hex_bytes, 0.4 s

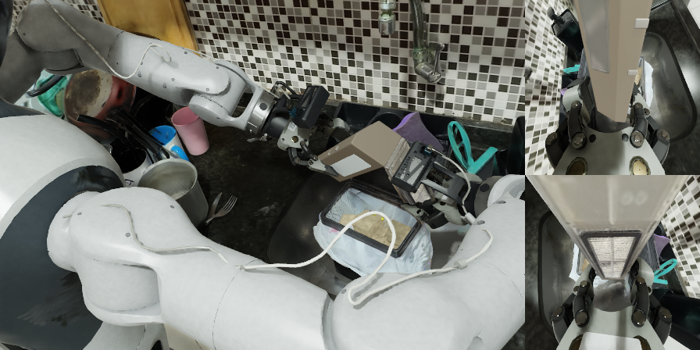R 134 594 533, -52 48 70, 63 -34 70, 61. L 24 562 614, 81 50 -32, -53 37 -76, 62. Camera 731, -15 68 72, 98 21 0

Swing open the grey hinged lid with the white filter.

A018338E77F4958806D678147C179A817A6F7DCD1E
